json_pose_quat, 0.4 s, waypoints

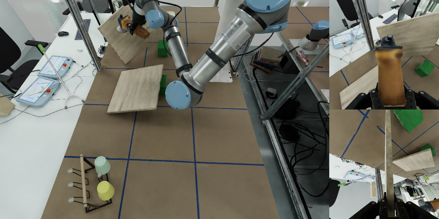R 609 -324 404, 51 63 -58, -68 71 18, 19. L 585 163 448, 35 -36 -86, -66 -75 4, 55. Camera 374 1121 1000, 3 -57 -82, -100 -3 -1
{"right": {"position": [0.609, -0.324, 0.404], "rotation": [0.387, -0.294, 0.840, 0.243], "gripper": 0.019}, "left": {"position": [0.585, 0.163, 0.448], "rotation": [0.110, 0.904, -0.337, 0.237], "gripper": 0.055}}

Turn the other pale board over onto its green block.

{"right": {"position": [0.612, -0.312, 0.412], "rotation": [0.373, -0.253, 0.860, 0.239], "gripper": 0.000}, "left": {"position": [0.570, 0.192, 0.431], "rotation": [0.098, 0.919, -0.310, 0.221], "gripper": 0.015}}
